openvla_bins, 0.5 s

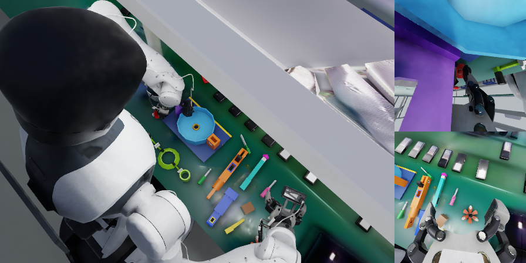R 311 238 943, 34 -47 82, 90 40 -15, 120. L -162 -80 1204, -27 30 91, -13 93 -35, 11. Camera 1131, 0 -35 -94

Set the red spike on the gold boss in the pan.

128 128 128 128 128 128 255 128 122 111 128 128 128 0
